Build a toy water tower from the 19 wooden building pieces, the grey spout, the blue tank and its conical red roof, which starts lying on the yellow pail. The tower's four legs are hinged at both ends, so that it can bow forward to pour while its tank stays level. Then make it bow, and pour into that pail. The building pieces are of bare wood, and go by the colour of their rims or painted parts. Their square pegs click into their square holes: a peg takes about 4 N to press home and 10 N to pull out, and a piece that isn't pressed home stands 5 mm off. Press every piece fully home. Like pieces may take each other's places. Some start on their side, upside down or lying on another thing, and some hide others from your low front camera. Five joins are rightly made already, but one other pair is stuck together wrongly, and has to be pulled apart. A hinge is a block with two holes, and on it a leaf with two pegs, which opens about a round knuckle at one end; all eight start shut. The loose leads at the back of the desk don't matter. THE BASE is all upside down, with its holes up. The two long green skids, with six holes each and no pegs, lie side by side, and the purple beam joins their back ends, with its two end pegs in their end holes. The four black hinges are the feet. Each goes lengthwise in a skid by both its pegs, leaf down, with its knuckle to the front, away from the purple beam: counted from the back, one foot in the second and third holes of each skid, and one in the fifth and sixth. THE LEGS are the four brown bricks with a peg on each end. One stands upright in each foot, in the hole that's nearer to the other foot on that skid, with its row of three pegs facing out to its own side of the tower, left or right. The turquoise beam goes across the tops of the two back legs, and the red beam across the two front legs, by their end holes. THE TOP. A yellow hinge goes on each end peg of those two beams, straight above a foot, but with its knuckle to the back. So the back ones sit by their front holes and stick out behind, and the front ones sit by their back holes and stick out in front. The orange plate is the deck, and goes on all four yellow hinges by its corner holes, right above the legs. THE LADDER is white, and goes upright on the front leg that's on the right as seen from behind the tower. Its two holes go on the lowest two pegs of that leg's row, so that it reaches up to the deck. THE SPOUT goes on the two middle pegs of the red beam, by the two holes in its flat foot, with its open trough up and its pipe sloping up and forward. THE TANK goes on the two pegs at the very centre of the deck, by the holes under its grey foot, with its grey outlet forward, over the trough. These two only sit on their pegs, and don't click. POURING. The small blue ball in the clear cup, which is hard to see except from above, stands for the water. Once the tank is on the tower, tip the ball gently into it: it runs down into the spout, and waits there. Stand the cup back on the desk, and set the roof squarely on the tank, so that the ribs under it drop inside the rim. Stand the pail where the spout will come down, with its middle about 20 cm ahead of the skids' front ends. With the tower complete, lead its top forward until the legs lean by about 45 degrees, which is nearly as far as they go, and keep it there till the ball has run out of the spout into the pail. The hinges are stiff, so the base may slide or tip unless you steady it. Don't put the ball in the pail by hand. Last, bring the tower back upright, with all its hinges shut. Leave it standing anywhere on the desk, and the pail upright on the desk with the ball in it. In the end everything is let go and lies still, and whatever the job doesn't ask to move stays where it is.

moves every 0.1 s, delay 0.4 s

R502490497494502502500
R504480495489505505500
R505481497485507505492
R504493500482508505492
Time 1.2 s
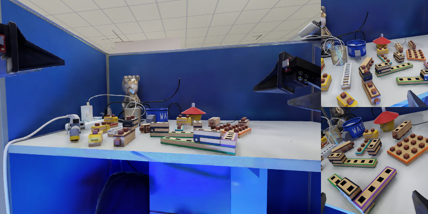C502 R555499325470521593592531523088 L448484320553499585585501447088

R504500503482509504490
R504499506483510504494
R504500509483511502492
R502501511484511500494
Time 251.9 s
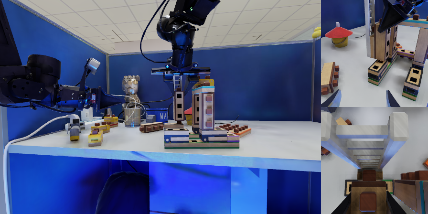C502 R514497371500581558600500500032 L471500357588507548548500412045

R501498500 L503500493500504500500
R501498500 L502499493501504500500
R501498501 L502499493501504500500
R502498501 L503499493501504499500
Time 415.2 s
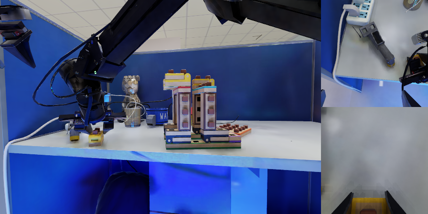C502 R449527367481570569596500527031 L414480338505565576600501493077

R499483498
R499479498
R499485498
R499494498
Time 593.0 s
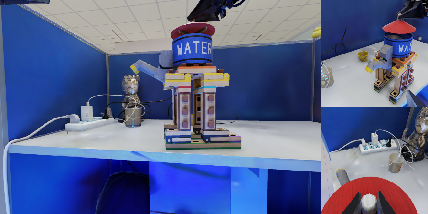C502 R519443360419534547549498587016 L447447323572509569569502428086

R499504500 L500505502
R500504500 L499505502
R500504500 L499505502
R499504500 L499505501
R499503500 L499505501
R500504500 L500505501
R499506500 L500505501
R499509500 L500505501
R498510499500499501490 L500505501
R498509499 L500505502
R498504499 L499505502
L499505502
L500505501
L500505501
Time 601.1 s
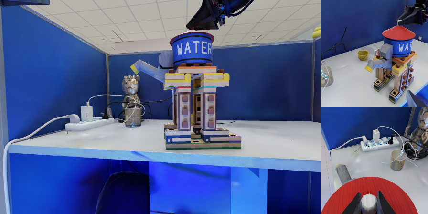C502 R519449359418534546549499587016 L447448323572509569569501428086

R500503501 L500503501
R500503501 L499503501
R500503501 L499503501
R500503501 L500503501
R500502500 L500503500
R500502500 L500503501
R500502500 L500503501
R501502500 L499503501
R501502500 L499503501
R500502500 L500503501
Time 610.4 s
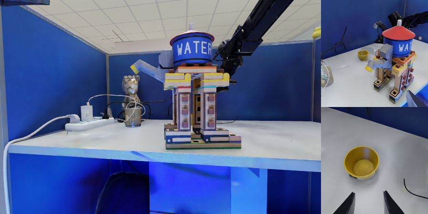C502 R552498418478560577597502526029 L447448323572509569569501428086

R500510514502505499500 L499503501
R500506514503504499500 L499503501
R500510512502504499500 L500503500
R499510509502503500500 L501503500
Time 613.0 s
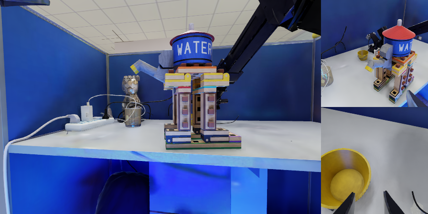C502 R551515432491558581599500511029 L447448323572509569569501428086

R502498501 L500502501
R501498501 L500502500
L500502501
L500502501
L499502501
L499502501
L500502500
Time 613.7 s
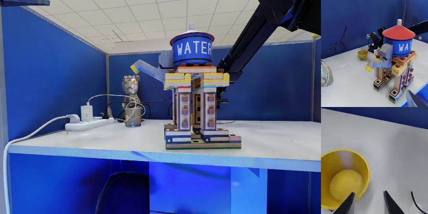C502 R551515432492558581599499510029 L447448323572510569569501428086

L500502500
L500502501
R498507509 L500502501
R497514518500499501500 L500502501
R497519518
R498518514
R497512511 L499502501
R498510509 L499502501
R499508504
R500507500
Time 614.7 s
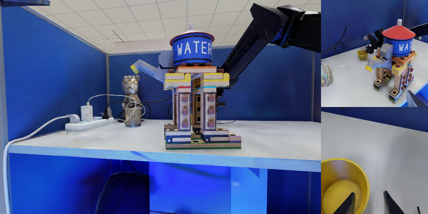C502 R550519439492557582599499510029 L447448323572510569569501428086

R500506497498499500471
R500506497498499500471
R500506498498499500485
R501506497498500500491
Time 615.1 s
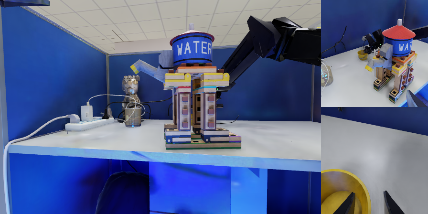C502 R550520442492556583599499510029 L447448323572510569569500428086

R500506497497500500491
R501507497497500499492
R501499497
R501490497
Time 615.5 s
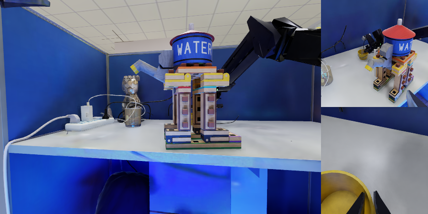C502 R549520443491555583599499511009 L447448323572510569569500428086

R501484497
R501477498
R500479499
R500484501
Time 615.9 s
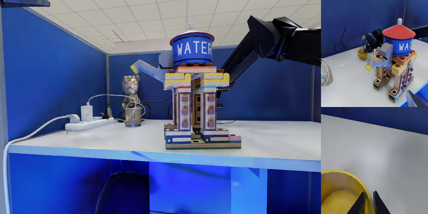C502 R549520442491558581599500511008 L447448323572510569569500428086

R500491500
R500494500
R500494500
R500494500
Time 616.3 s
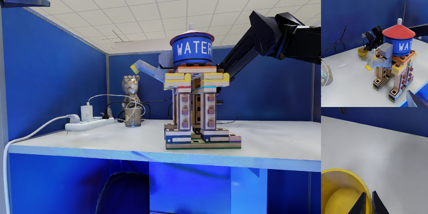C502 R550516442492558581599499511007 L447448323572510569569500428086

R500493500
R500494500
R500493500
R500493500
R500493500
R500493500
R500493500
R500493500
R500494500
R500494500
R500494500
R500494500
R500494500
R500494500
R500495500
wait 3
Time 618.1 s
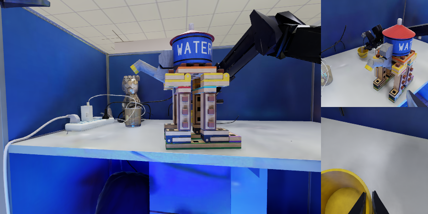C502 R550515442492558581599499511007 L447448323572510569569500428086

R498477502503500501494
R497454503506500502494
R492437502508498502494
R488434500508497501494
R481444493505495501494
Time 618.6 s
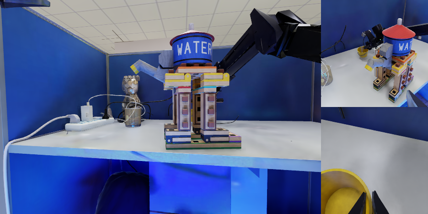C502 R550514441492558581599499511007 L447448323572510569569500428086

R475452488503494500494
R469456484502492499494
R465457481502490499494
R460463477501488498494
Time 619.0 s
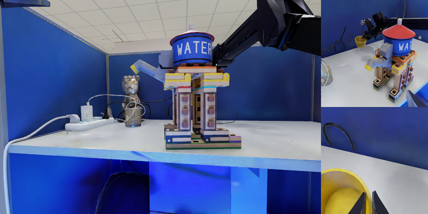C502 R547491443490549586599500512007 L447448323572510569569500428086

R457470474499488498494
R459480476499489498494
R463488478498489498494
R468491480498490498494
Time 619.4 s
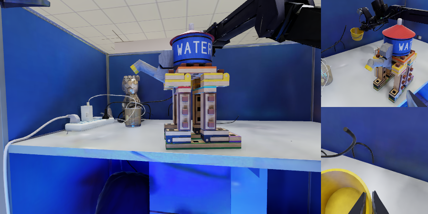C502 R535473437482546587598498521007 L447448323572510569569500428086

R481496487498494498494
R481500488498494498494
R473500484499492498494
R466500480498490498494
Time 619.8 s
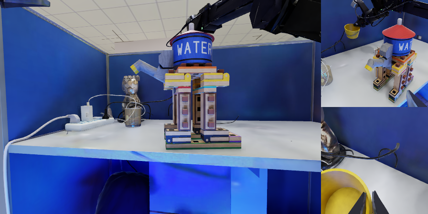C502 R518463427470547583593496536007 L447448323572510569569500428086

R474495486500493500494
R477495486500493500494
R473500484499493499494
R469499481499491499494
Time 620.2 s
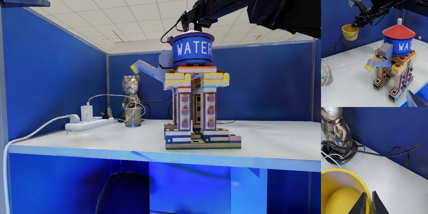C502 R512463422466550580591494542007 L447448323572510569569500428086

R477499486499494499494
R475501484499493499494
R473502482498493499494
R469504480498492499494
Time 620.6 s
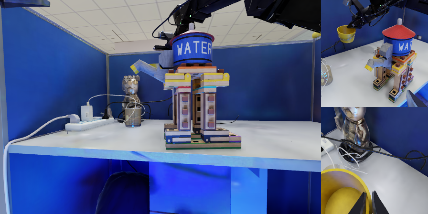C502 R500461415459550576586493551007 L447448323572510569569500428086

R477502486499494500494
R476506485499494500494
R473503482499493500494
R469500480500492501494
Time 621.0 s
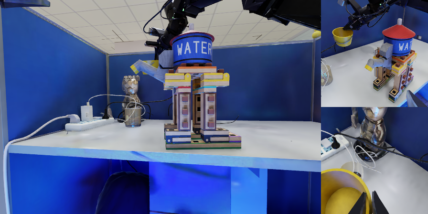C502 R491459409453552572581493558006 L447448323572510569569500428086

R477500485500494501494
R476503484500494501494
R473503482500494501494
R470503480500494501494
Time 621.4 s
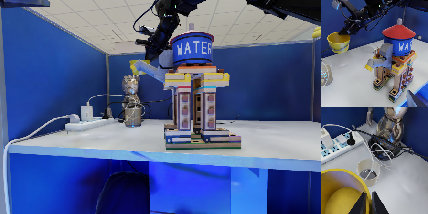C502 R481461402449553567577494564006 L447448323572510569569500428086

R477502485500495501494
R478504485500496501494
R476506482500496501494
R472507480500496502494
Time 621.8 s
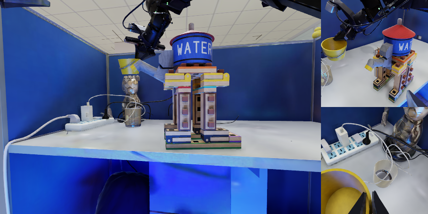C502 R473463396445554563572494569006 L447448323572510569569500428086

R479504486500497502494
R479505485500497503494
R478509482500498503494
R474511480500498503494
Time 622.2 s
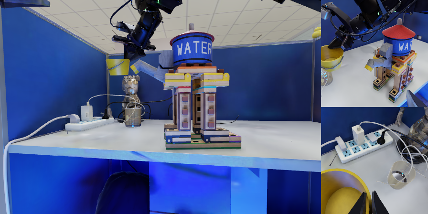C502 R463466387441555559567494574006 L447448323572510569569500428086

R480506486500498503494
R481509485500498503494
R481514483499499504494
R480519481499500504494
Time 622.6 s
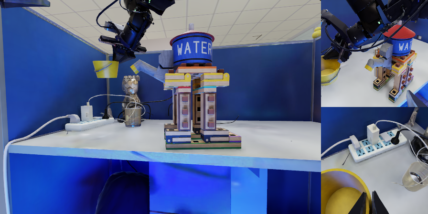C502 R456469381438555556565496576006 L447448323572510569569500428086

R484512486499500503494
R487514488500501504494
R491521489500503504494
R491531487499504503494
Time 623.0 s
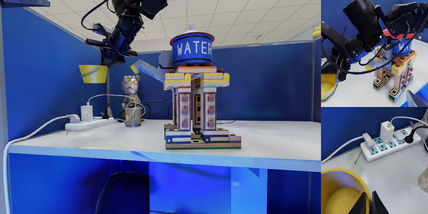C502 R448476373435554554563498577006 L447448323572510569569500428086

R492518491499502503494
R496516494499502504494
R503523498500504503494
R506536497498506502494
